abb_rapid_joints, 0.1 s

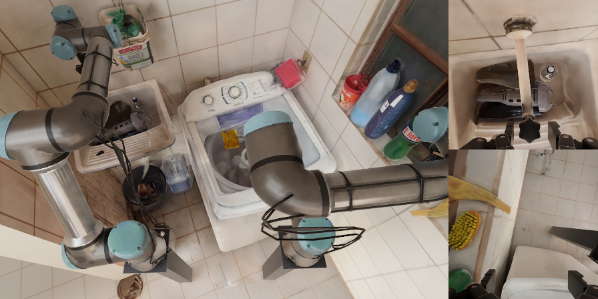R joints 3 -113 109 -86 -90 -117, 152 -616 228, 0 0 -100, -51 86 0, 88. L joints 98 -60 62 -92 -90 -185, 680 526 162, 0 0 -100, 22 -98 0, 45. Camera -189 -21 962, 52 1 -85, -2 -100 -2
T_ROB_R: MoveAbsJ [3.3,-113.3,109.2,-86.1,-90.2,-116.6], vmax, fine, tool0;
T_ROB_R: g_MoveTo 87.5;
T_ROB_L: MoveAbsJ [97.6,-60.1,62.4,-92.4,-90.0,-185.0], vmax, fine, tool0;
T_ROB_L: g_MoveTo 45.1;

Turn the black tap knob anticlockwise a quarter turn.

T_ROB_R: g_MoveTo 87.6;
T_ROB_L: MoveAbsJ [97.7,-60.1,63.2,-93.2,-90.0,-185.5], vmax, fine, tool0;
T_ROB_L: g_MoveTo 5.5;
